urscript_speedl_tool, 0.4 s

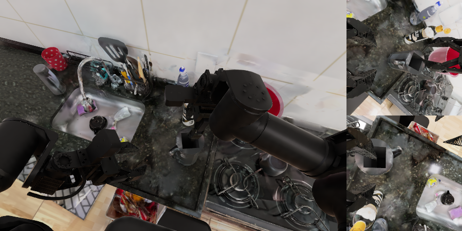R 55 579 257, -24 97 0, -7 -1 100, 59. L -102 565 141, 56 77 32, 50 0 -87, 54. Camera 815, 0 89 46, 100 0 0

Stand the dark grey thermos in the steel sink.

speedl(in_tool([-0.142, 0.016, -0.070, -0.04, 0.42, 0.17]), a=5) # right
rq_move(93) # right
speedl(in_tool([0.000, 0.000, 0.000, 0.00, 0.00, 0.00]), a=5) # left
rq_move(108) # left
